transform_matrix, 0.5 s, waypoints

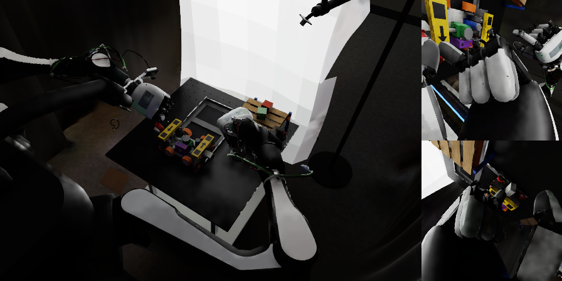R 387 -169 133, -25 23 -94, -67 -74 0, 50, tips 35 108 72, 37 34 78, 23 74 6, 39 72 -7, 54 70 -19. L 391 113 126, 0 0 -100, -7 -100 0, 0, tips 36 -86 69, 35 -60 71, 19 -74 13, 34 -73 -1, 49 -73 -14. Camera -164 -429 899, 55 34 -77, 53 -85 0
right matrix: 0.695 -0.675 -0.249 0.387 -0.634 -0.738 0.232 -0.169 -0.340 -0.004 -0.940 0.133; gripper: 0.050; thumb: 0.035 0.108 0.072; index: 0.037 0.034 0.078; middle: 0.023 0.074 0.006; ring: 0.039 0.072 -0.007; little: 0.054 0.070 -0.019
left matrix: 0.998 -0.068 -0.004 0.391 -0.068 -0.998 -0.001 0.113 -0.004 0.002 -1.000 0.126; gripper: 0.000; thumb: 0.036 -0.086 0.069; index: 0.035 -0.060 0.071; middle: 0.019 -0.074 0.013; ring: 0.034 -0.073 -0.001; little: 0.049 -0.073 -0.014

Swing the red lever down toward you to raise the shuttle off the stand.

right matrix: 0.694 -0.675 -0.249 0.386 -0.634 -0.737 0.232 -0.169 -0.340 -0.004 -0.940 0.133; gripper: 0.056; thumb: 0.035 0.107 0.072; index: 0.037 0.036 0.077
left matrix: 0.998 -0.055 0.005 0.388 -0.055 -0.998 -0.004 0.113 0.005 0.003 -1.000 0.115; little: 0.048 -0.073 -0.014
